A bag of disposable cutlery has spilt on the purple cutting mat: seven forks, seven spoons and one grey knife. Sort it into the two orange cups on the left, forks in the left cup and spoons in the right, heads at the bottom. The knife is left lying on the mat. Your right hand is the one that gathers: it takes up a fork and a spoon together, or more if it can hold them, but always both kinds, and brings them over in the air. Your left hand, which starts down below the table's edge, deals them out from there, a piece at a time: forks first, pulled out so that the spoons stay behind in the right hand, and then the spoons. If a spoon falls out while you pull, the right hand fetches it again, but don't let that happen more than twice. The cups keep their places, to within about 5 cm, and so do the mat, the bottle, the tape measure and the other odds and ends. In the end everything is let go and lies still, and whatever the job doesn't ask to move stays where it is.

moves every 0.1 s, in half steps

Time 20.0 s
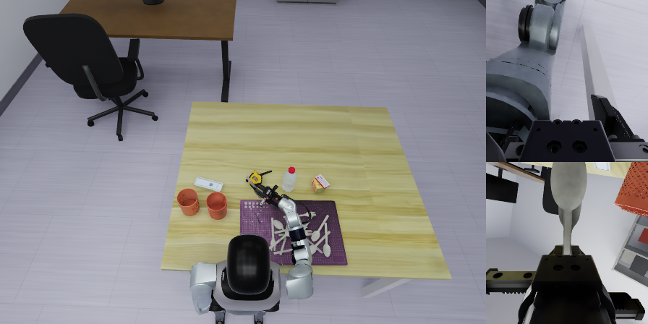C555 R509749398421506561442526423009e555760328 L455861312496593538402503480058e462773295

R472478479505496530492
R477480484505496524492
R479482482501498529492
R479482482500500535492
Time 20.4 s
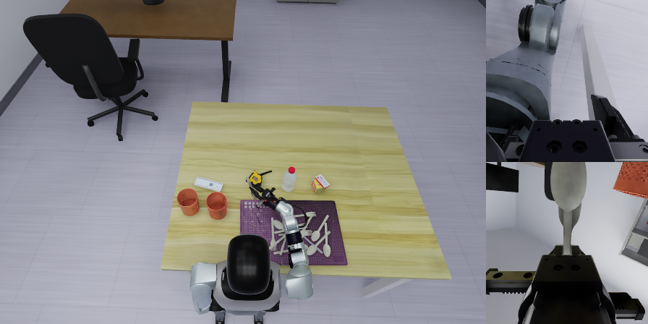C555 R506748396421495562439519423009e552763325 L455861312496593538402503480058e462773295

R481482483500500535492
R489482485500504537492
R493488486498506540492
R492490488497504532492
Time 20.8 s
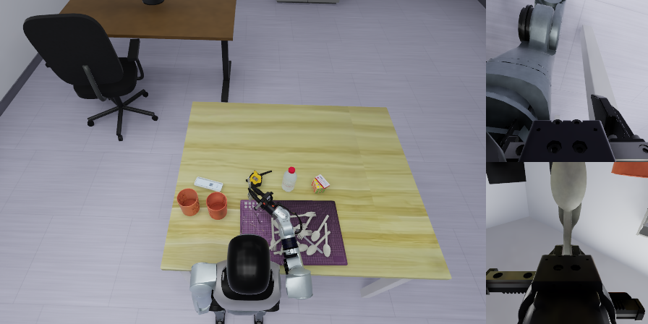C555 R506748395427481565433505426009e548766321 L455861312496593538402503480058e462773295

R493486491501500518492
R492490492501498509492
R491492492499496506492
R491492492499496506492
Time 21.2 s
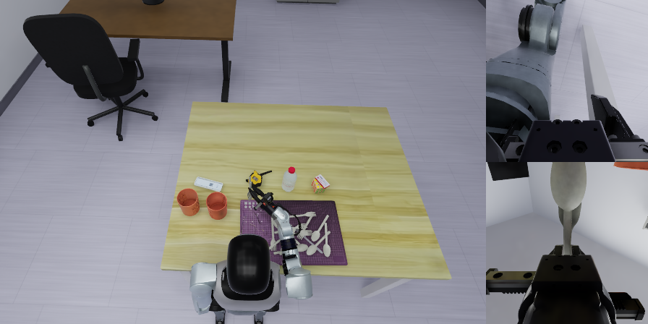C555 R506747395428478566432503427009e547767320 L455861312496593538402503480058e462773295

R489492491499496506492
R491494492
R492498494
R493498497
